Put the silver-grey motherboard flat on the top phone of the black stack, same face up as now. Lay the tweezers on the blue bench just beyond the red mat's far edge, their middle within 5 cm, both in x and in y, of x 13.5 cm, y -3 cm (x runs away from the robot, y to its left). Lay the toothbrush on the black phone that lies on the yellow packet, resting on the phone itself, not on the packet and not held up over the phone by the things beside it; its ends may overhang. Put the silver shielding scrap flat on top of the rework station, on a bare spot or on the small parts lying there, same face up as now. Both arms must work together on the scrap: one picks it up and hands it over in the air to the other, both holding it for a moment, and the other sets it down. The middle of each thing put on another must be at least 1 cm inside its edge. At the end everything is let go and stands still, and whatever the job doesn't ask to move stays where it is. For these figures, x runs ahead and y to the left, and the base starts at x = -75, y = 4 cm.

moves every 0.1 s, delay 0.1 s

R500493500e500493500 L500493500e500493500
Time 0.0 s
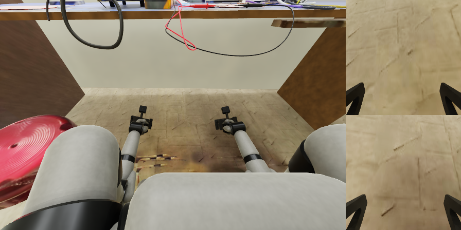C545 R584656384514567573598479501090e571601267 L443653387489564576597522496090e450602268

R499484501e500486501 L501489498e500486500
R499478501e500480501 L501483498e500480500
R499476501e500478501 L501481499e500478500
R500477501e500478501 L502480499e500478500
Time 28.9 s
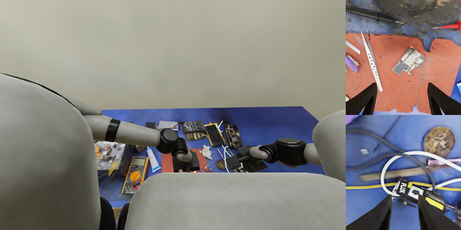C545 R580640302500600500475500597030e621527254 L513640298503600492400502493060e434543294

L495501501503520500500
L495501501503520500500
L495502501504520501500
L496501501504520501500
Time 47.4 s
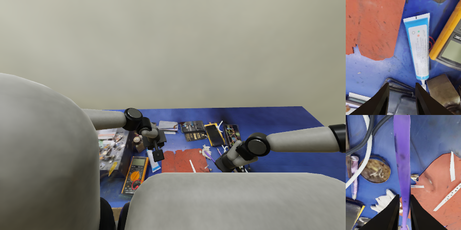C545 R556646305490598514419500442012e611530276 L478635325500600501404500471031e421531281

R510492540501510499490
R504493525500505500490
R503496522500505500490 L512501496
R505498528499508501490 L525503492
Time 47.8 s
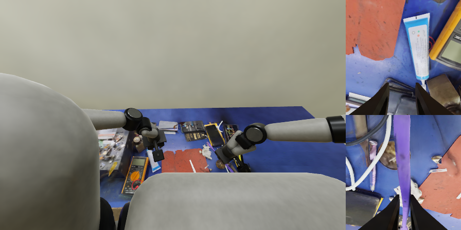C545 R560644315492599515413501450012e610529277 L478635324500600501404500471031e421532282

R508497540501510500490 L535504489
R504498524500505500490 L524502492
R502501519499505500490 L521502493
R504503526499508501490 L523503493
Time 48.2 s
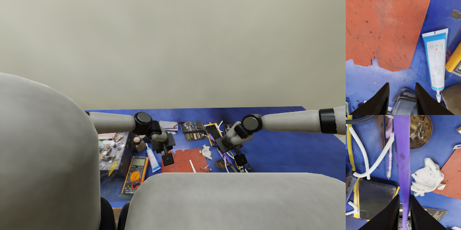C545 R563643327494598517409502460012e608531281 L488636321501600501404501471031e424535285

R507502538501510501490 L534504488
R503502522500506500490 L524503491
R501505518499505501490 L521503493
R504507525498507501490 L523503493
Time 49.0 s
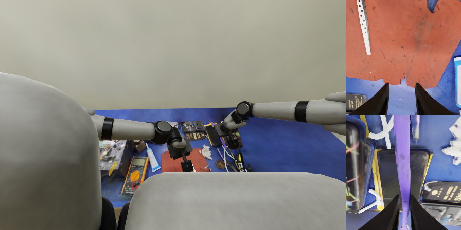C545 R569646350498598518402502479012e602538290 L507639315501600501404501472031e431545292

R504515524499507501490 L534504488
R498516513500504501490 L531505488
R495518502 L526506492
R497518497 L524505492
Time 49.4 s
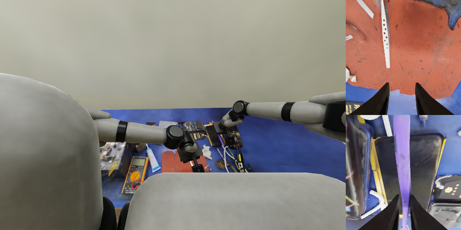C545 R570651356499599517401501486012e598543293 L519641311501600500404501472031e437551295

R499514500 L520503493
R499507503 L512502496
R498505502 L504507499
R498504502 L500510499
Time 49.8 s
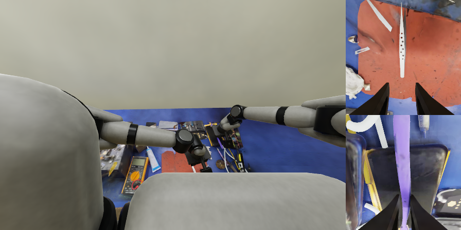C545 R570656355499599516401501486012e596547294 L526642308502600500404502473031e442556297

R500504501 L500511499
R500503501 L502508499
R499503501 L503507501
R499503502 L502507501
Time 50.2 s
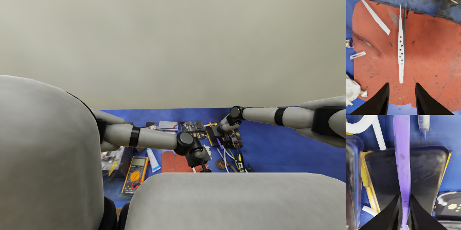C545 R570657355499599516401501486012e596548294 L526646308501600500404500473031e444558297

R499503502 L502508500
R499502501 L501505499
L501502500
L501500501
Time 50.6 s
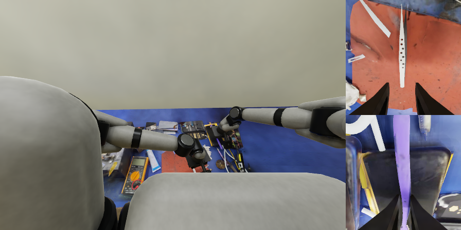C545 R570658355499599517401501486012e596549294 L527648308500600500404500472031e445559297

hold
hold
hold
hold
hold
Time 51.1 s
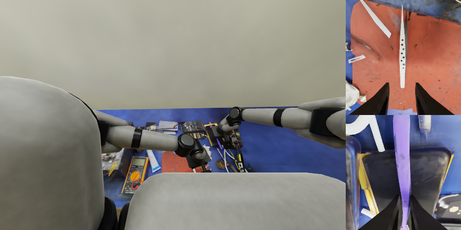C545 R570659355499599517401501486012e596549294 L527648308500600500404500472031e445559297

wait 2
R500500500500500500517
R500499501500500501517
R500499500500500500515
hold
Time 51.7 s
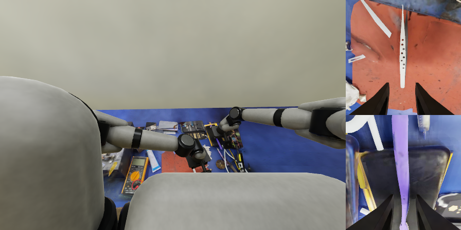C545 R569658356498599517401501486026e596549294 L527648308500600500404500472031e445560297

hold
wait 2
R501485500
R501469500
R498465502
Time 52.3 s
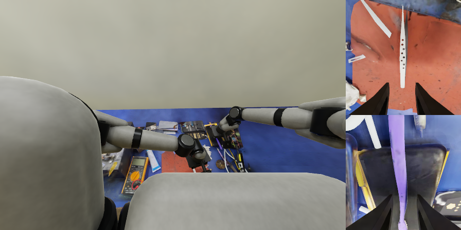C545 R568656356498598517401500486028e596548294 L527648308500600500404500472031e445560297

R506471499497505501500
R506478491493510502500
R503482490491513503500
R502485492490515503500
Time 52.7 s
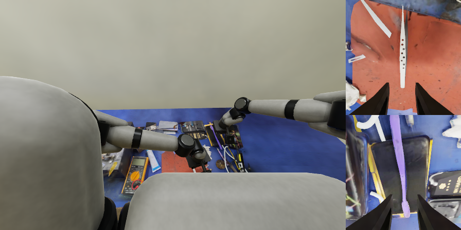C545 R569646354497599511400497495028e599541293 L527648308500600500404500472031e445560297

R503486494490517503500
R506487495490517502500
R506487493490516503500
R506487494491517503500
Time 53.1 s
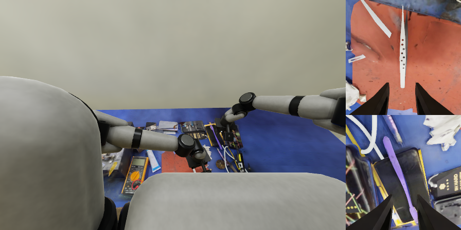C545 R569642350494600497402494518028e600539292 L527648308500600500404500472031e445560297

R507487493491517503500
R507487493491517503500
R508488494490518503500
R508488494490518502500
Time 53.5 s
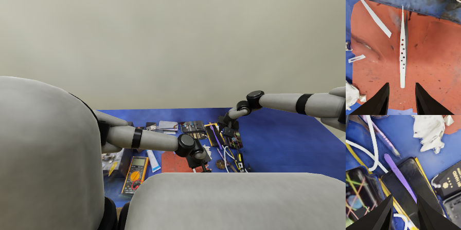C545 R570638346486598486409493541028e601537291 L527648308500600500404500472031e445560297

R507489493490517502500
R506488492491517503500
R507490491491517504500
R508490490491517504500
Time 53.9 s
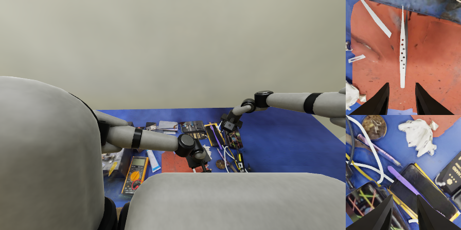C545 R571633344477595477422496563028e603535290 L527648308500600500404500472031e445560297

R506489491493517507500
R505490490495517509500
R504490489496517510500
R503491488496517510500
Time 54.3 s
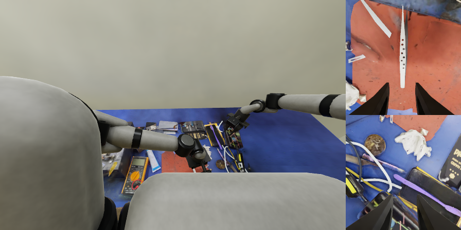C545 R573628341462590477439495579028e606533285 L527648308500600500404500472031e445560297

R503492488496517510500
R504491489496517510500
R503492490496516509500 L501512496
R503494491496513508500 L502522493
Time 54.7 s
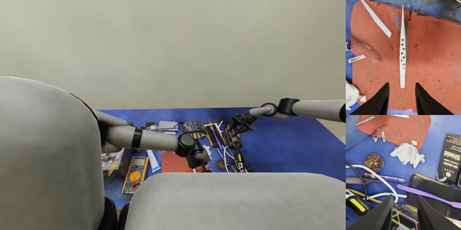C545 R574624338446582483460493591028e610530279 L527649308500600500404500472031e445560297

R501495493497510507500 L502525490
R500497495499506504500 L503514491
R500495493498510506500 L504509497
R500492492497514509500 L503510499
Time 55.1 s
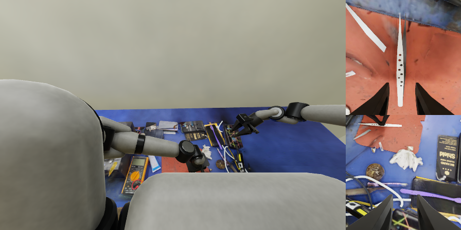C545 R574622336437577488473493596028e613529275 L527656306500600500404500471031e447564296

R503495492497511506500 L501508498
R504497492497510505500 L502505497
R500494494497511507500 L503504498
R500494493497511507500 L502505498
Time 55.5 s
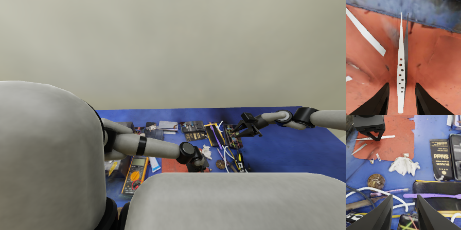C545 R575619334429571496488494599028e614527271 L527659306500600500404500471031e448566296

R503496493497510506500 L501503499
R501495494498510506500 L502501498
R501494494498510506500 L502501498
R501496494498508505500 L502501498
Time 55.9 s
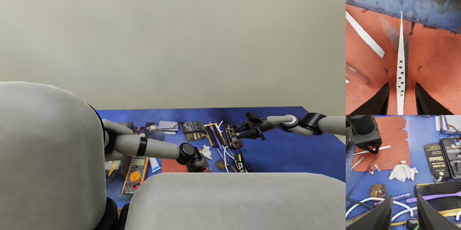C545 R575617332424565503502497600028e616526267 L527661306500600500405500470031e448567296

R501498497499505503500 L502501498
R499500498 L502500498
R497500498 L502500498
R498500498 L502500498
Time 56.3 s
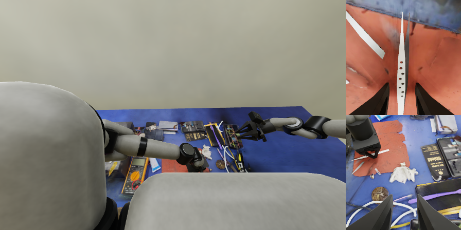C545 R576617331422563507507498600028e616525266 L527661306500600500405500470031e448567296

R498499498 L502500498
L502500498
L501500498
L501500498
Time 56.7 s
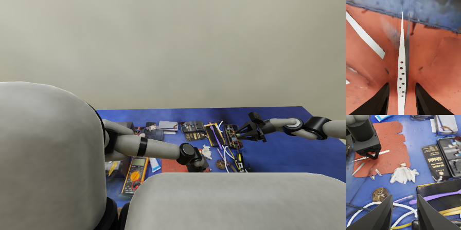C545 R576617331422562507508499600028e616525266 L527661306500600500404500471031e448567296

L501500498
L501500498
L501500498
L501499498
hold
L501500498500500500469
L501500498500500500469
L497498498500500500482
L497497499500499500493
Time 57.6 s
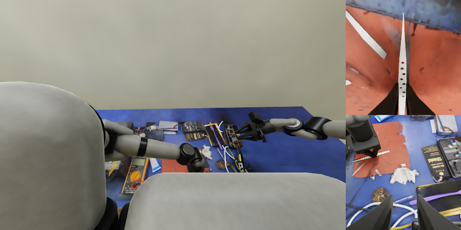C545 R576617331422562507508499600028e616525265 L528661306501600500404501471008e448567296

L497498499500499501492
L497498502500499501492
L497484502
L497471502
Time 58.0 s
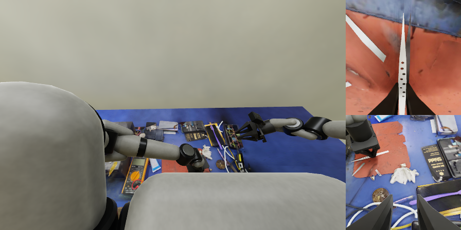C545 R576617331422562507508499600028e616525265 L528660305501600500404501472008e448566296

L493468509501493501493
L486476517501487502492
L480487520500482502493
L480491523501480502492
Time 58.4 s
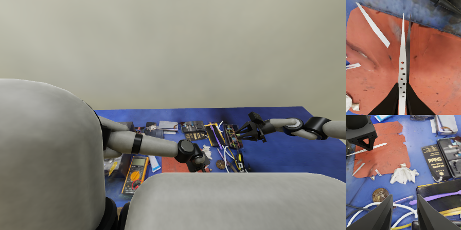C545 R576617331422562507508499600028e616525265 L526652306502600500407501463008e444563296

L480494521501479501493
L481495518500479501492
L481496518499479501492
L482495519499479501493
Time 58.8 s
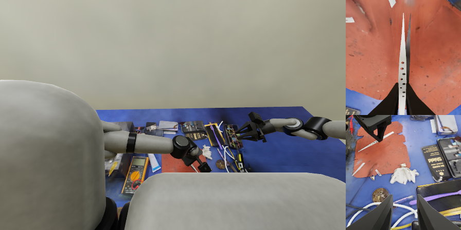C545 R576617331422562507508499600028e616525265 L519650314500600501420501439008e440562294

L482496519500479500493
L482497518500479500493
L482498517500479500492
L482497518500479500492
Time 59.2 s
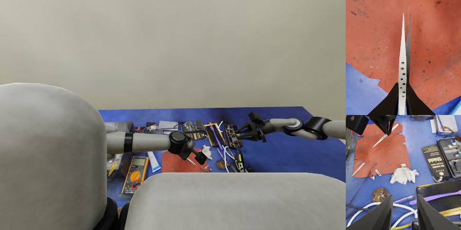C545 R576617331422562507508499600028e616525265 L513650321500600501440501420008e438564292

L483497518500480500492
L482498518500480501492
L482500518499479501492
L482500518499479500492
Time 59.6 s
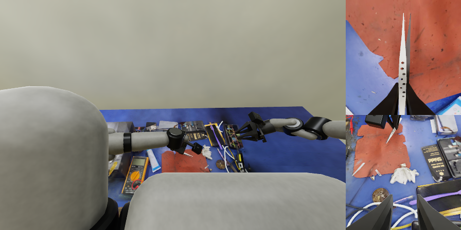C545 R576617331422562507508499600028e616525265 L508649328500600501463501407008e437566290

L482501519500479500492
L483502517500479500492
L482503517499479501492
L483501517499480500492
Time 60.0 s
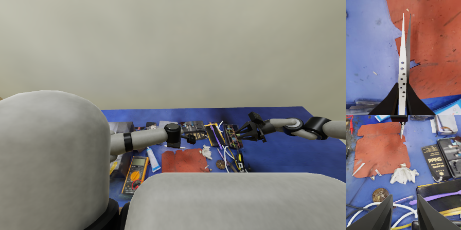C545 R576617331422562507508499600028e616525265 L501651335500600501491501400008e438570289

L485502516500480500492
L485504515500479500492
L491509508499487500492
L496511504499495500492
